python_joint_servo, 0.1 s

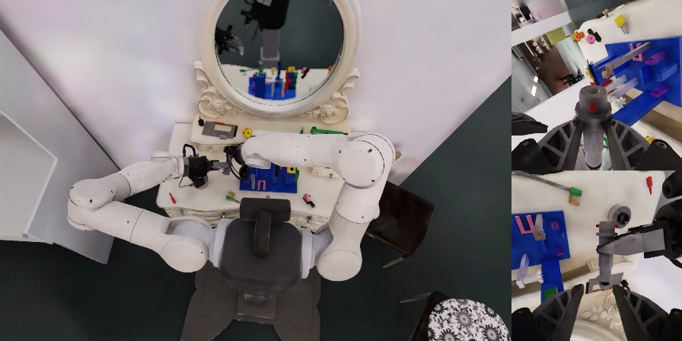R joints 61 -83 -39 -115 29 1 29, 372 101 282, 41 33 -85, -1 93 36, 35. L joints -56 -20 90 -111 56 -18 42, 366 147 209, 27 -90 -34, 37 43 -83, 20. Camera -199 12 1242, 47 2 -88, 6 -100 1
right.servo_j([1.066, -1.448, -0.679, -2.006, 0.507, 0.022, 0.507])
right.gripper.move(0.035)
left.servo_j([-0.985, -0.354, 1.567, -1.938, 0.975, -0.313, 0.732])
left.gripper.move(0.020)

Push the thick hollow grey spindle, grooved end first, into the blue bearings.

left.servo_j([-0.981, -0.346, 1.565, -1.953, 0.973, -0.299, 0.732])
left.gripper.move(0.000)
